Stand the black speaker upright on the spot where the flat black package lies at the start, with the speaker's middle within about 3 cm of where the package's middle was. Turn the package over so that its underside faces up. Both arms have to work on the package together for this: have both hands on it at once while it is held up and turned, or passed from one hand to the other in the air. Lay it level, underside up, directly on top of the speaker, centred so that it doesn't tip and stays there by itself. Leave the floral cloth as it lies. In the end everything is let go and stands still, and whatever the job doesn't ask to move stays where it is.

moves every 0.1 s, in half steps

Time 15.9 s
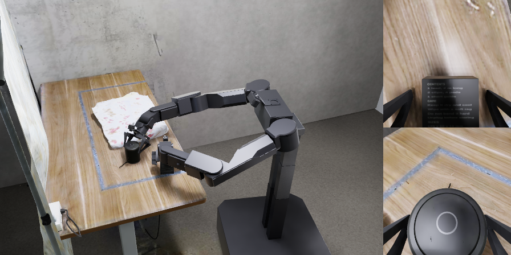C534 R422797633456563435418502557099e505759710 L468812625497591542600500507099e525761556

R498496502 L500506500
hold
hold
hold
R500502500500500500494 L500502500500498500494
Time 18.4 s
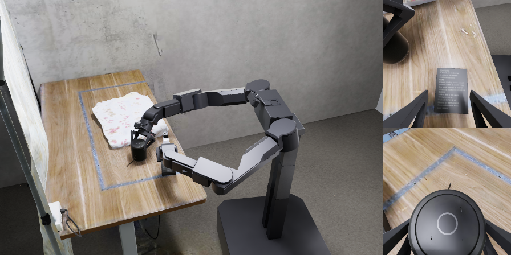C534 R431791631463566435413499549078e506757715 L469793615490576564599501515056e534759541

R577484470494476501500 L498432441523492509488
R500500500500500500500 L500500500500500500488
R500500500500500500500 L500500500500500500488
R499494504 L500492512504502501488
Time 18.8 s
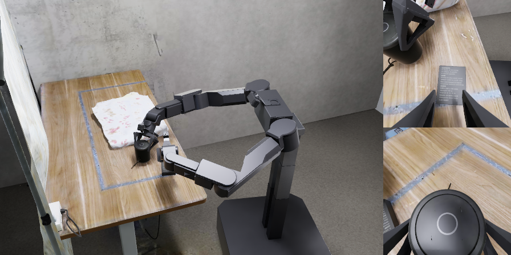C534 R436793631466567434411500545078e507759717 L470788611487571570599501517034e537759537

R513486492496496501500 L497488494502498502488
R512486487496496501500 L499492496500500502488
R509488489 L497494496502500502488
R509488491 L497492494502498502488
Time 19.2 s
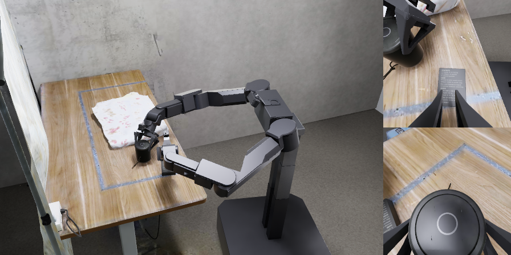C534 R437793630467567434410499544078e507759717 L470787611487570571599501516013e537759537

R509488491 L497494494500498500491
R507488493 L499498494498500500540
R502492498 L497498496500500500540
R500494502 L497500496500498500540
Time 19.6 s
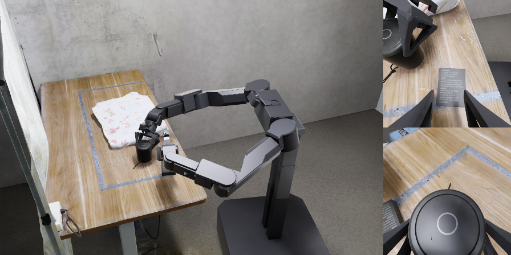C534 R438792629468566432410500543078e507759717 L470787611487570571599501516046e537759537

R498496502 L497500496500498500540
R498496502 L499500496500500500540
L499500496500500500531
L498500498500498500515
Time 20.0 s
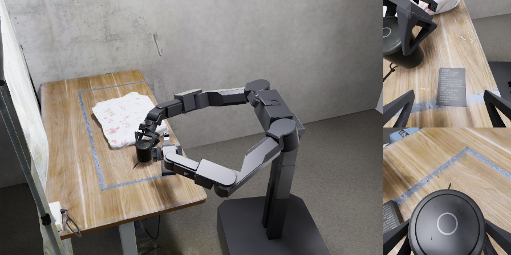C534 R438791629468566432410500543078e507759718 L470787611487570571599502516094e537759537

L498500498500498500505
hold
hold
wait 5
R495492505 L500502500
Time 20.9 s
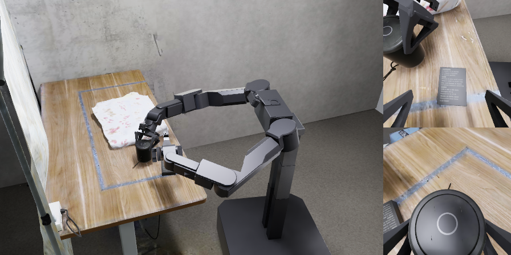C534 R438791629468566432410500543078e507758718 L470787611487570571599501517099e537759537

R491484511 L500504500
R477466525 L499514504492502499500
R465450536 L501524510484502496500
R456454541 L501540522476504495500
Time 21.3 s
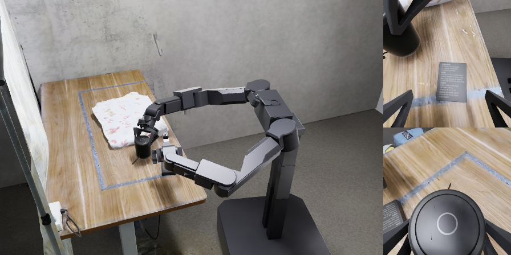C534 R436784631469565431409500541078e506755718 L470791609488575565598501518099e537758538

R461464537500506500500 L502546534470508496500
R477488523 L504552547469510494500
R486500512 L502554545471508494500
R493504505 L499552536478506497500
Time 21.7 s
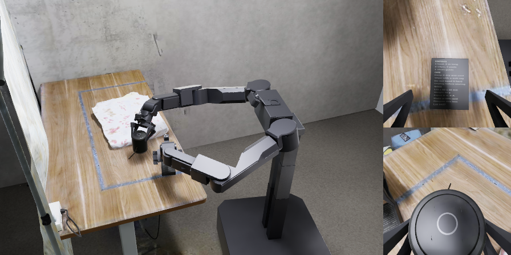C534 R433781635468565431409500542078e506752718 L471801614493587548599501513099e532758544

R496504503 L498544532486504496500
R496504503 L499538526490502497500
R496504503 L499528520494502497500
R496504503 L501526520
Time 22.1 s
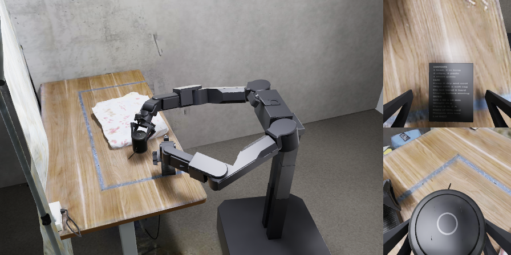C534 R433781635468565431409500542078e506752718 L470805617494590543599501512099e529758548

R496502501 L501530520
L503534523
L505530523
L503528521498502498500
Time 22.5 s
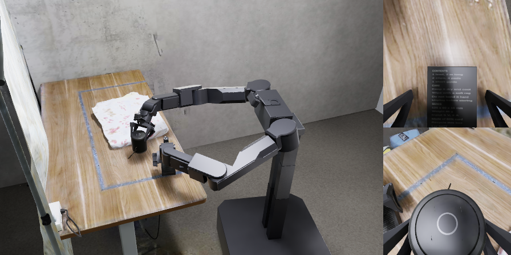C534 R432781636468566432410500543078e506752718 L470808618494590543599501512099e529760549

L504524519
L505524521
L503526521
L504524519
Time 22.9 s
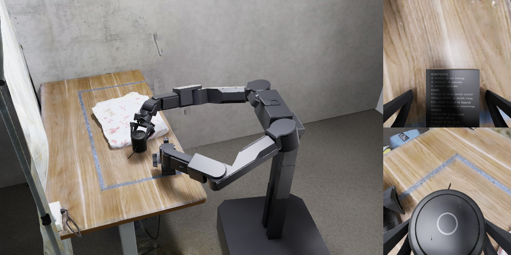C534 R432781636468566432410500543078e506752718 L469811619494591542599501512099e529761550

L504520517
L504514515
L504514513
L504514515
L504514515
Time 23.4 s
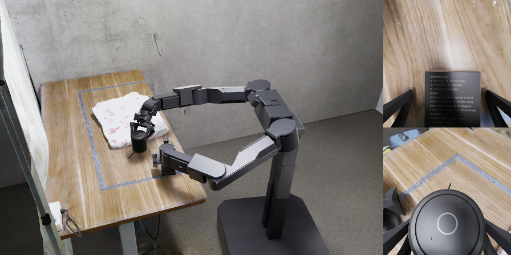C534 R432781636468566432410500543078e506752718 L469812620494591542599501512099e528761551

L505512511
L503506504
hold
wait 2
L500502500500500500494
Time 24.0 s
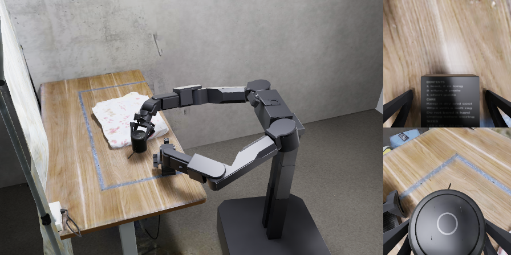C534 R432781636468566432410500543078e506752718 L470812621495591542599500511098e528762551

L500502500500500500494
L500500500500500500488
L500500500500500500488
L500500500500500500488
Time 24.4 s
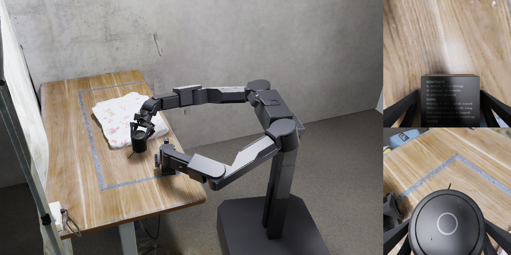C534 R432781636468566432410500543078e506752718 L470813621495591542599500511080e528762551

L500500500500500500488
L500500500500500500488
L500500500500500500488
L500500500500500500488
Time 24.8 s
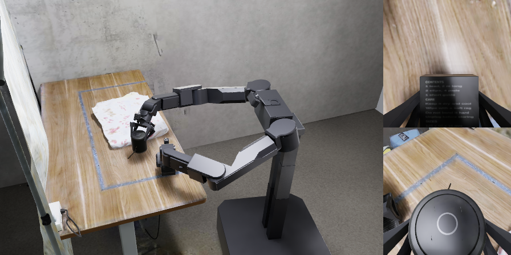C534 R432781636468566432410500543078e506752718 L470813621495591542599500511069e528762551

L500500500500500500494
L500500500500500500494
R508504497 L500488498502500500494
R515504494500496500500 L501476496506498501504
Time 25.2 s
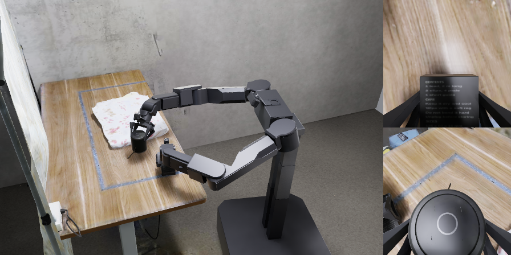C534 R431781636467566432410500544078e506752718 L470813621495591542599500511069e528762551

R535510480500490500500 L498450484514496504500
R549516476500486500500 L499428474519496507500
R545518482498488500500 L498434467515496508500
R546520484498488500500 L497430463515496510500
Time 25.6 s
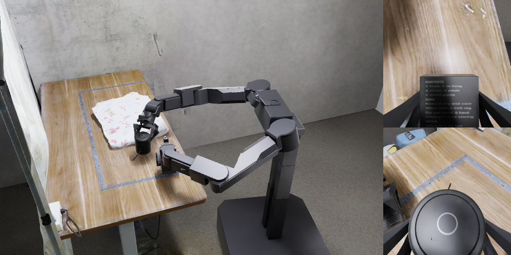C534 R438782633471565430407499537078e507754720 L470805618494585551599498515069e531761546

R551522480498488498500 L498420466521496511500
R557520477498486500500 L496414453523496511500
R560520473500484500500 L495416445525494511500
R562522476500484500500 L495420443525492513500
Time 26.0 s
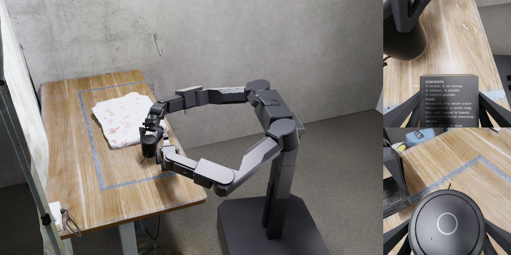C534 R446783629476565428405500531078e508756722 L470794612489577563598499518069e536759539

R557520477498486500500 L499424443525494511500
R559520477498486498500 L501426444525494511500
R559522479500486498500 L499428445525492509500
R559520477498486500500e507534507 L500430441525492509500e535504464
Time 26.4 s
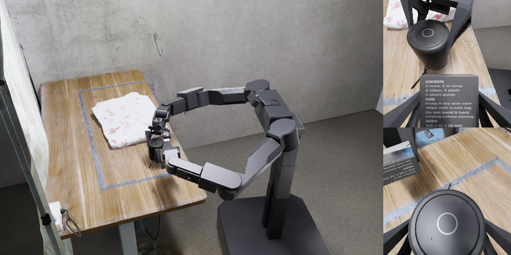C534 R456786624483564425402500522078e509759723 L470779603482561577598501522069e543758531

R555522479498486500500e507536505 L498436439525490509500e534506468
R551518480496488499500 L498436439529490508500
R549518480498488500500 L497446433524490505500
R541516483498490502500 L495444433523488507500
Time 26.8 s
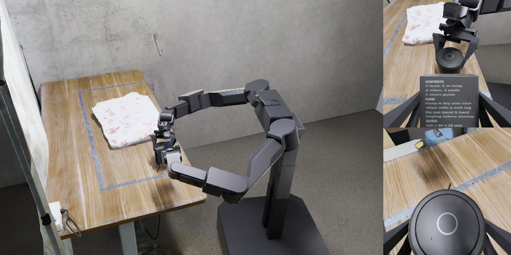C534 R464789621488564424401500515078e509764723 L470767594476545586597501526069e547759526

R528520487498494502500 L496446441521490507500
R525526491 L499452447520492505500
R523524493 L496464453514492504500
R521518495 L498474466509494505500
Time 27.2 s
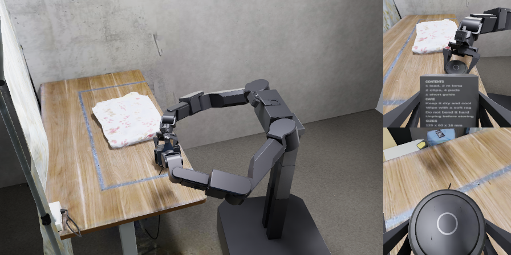C534 R466792620489563423401500514078e510766723 L470760588473534590596500529069e550758524

R514518498 L500476470507494505500
R512516498 L502476470508494503500
R512522498 L500478468508494503500
R514522498 L500480470508496503500
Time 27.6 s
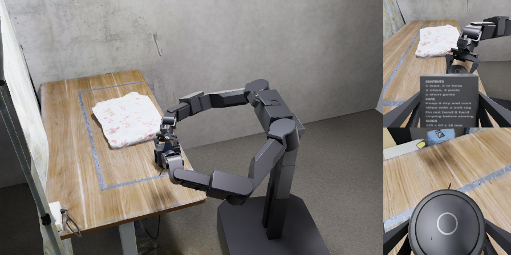C534 R467793620489563423401500514078e510767723 L470757585471529591595500530069e551758523

R514520498 L500480472508496503500
R514520498 L500482472506494503500
R512516498 L501482476504496502500
R512518498 L503486476504496502500
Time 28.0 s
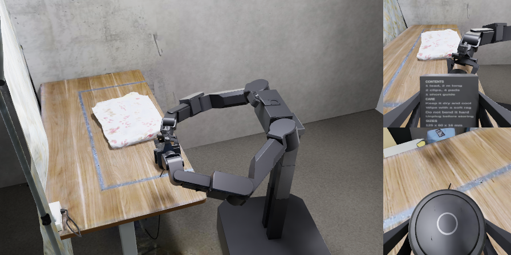C534 R467795620489563423401500514078e510767723 L469755583470526592595500531069e552758523

R512520498 L501486478
R512518498 L503488480
R512514498 L503488480
R510510499 L502490482
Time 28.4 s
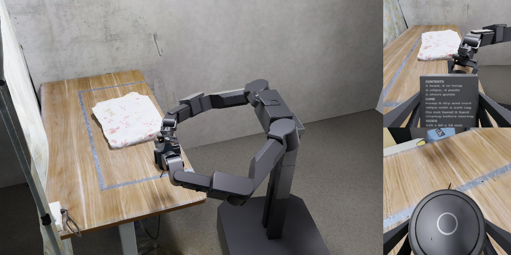C534 R467796620489563423401500514078e511768723 L469755583470526592595500531069e552758523

R510510499 L502488484
R510508499 L502490484
R508506499 L502490484
R506506501 L502490486
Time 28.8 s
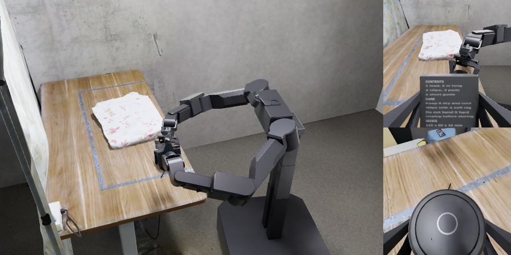C534 R468796619489563423401500513078e511768723 L470754581469526591595500532069e553758522

R502506502 L501494494
R502506502
R502506502
R502506502
R502506500
R500506500
R500506500500498498521
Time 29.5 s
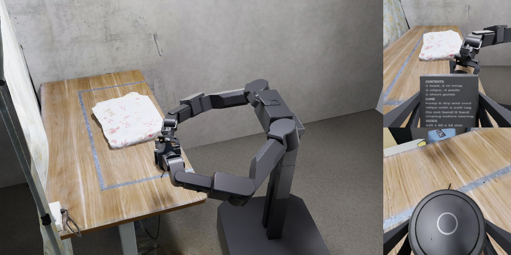C534 R468796619490563423401500513082e511769724 L470754581468525591595500533069e553758522

R500504500500498498521
R494502501500502498514
R494496499
R496496499
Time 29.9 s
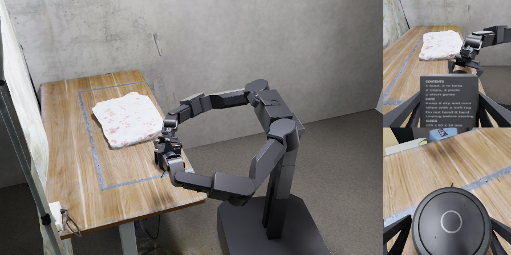C534 R469797619491563423401500512098e511769724 L470754581468525591595500533069e553758522

R496496499
R496496499
R496490501498500500500 L500498500504500501500
R498480504496500499500 L500496502508500499500
R499454508490498497500 L499492506518500498500
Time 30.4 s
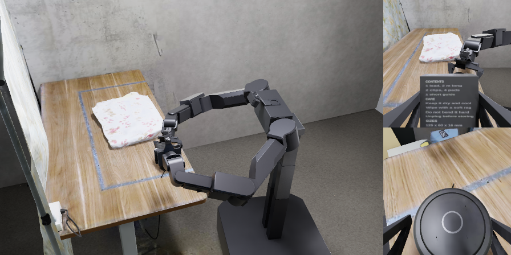C534 R470796619493561421401503511098e511769724 L470752581468521592595500533069e553758522

R496428512484498496500 L499490510526498499500
R488414513480498497500 L498494516531500496500
R493412509476496497500 L503494523531502496500
R491446505484500498500 L503494525520504499500
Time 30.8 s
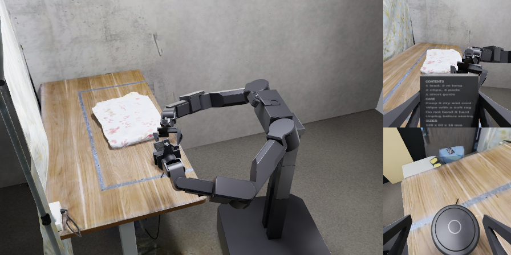C534 R470781619499550414401509507098e511766725 L468749579464503593593491536069e554763522

R490452497480500495500 L508492531522506501500
R494442487471496490500 L505482537534506500500
R491436479465496487500 L507486541536506499500
R492440467463494487500e493528463 L506488545536506501500
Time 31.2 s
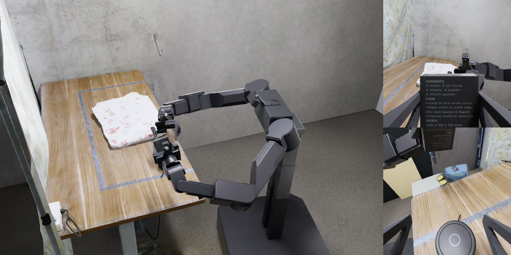C534 R469769618504532405401516502098e511767724 L468745581463482591592483534069e555768523

R499442460463492487500e492530455 L510482544536508501500
R497446461464494483500 L509480541536508501500
R496452467466494485500 L509482539536506501500
R494446467463494487500 L509482539538506501500
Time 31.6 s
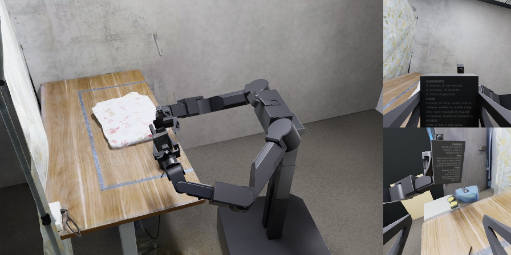C534 R469756611511505401403524491098e509771716 L467741583462459583592475529069e554776526

R500458456466492485500 L511484540534508500500e492554533
R503468446468492484500 L511484540530508500500
R505482442475496487500 L512486534524506503500
R505492446485498492500 L513490528514506504500
